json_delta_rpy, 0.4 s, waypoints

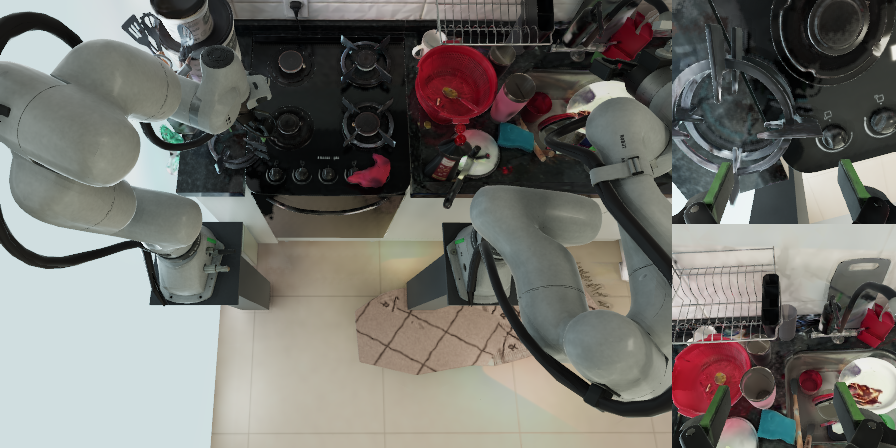R 352 -612 439, 84 0 -55, 0 -100 -1, 90. L 319 249 133, 0 0 -100, -32 -95 0, 91. Camera -249 9 1227, 27 -1 -96, 0 -100 1

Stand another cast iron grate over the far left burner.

{"left": {"position": {"x": -1.1, "y": -5.8, "z": -60.7}, "rotation": {"roll": 0.2, "pitch": -0.4, "yaw": -2.6}}}
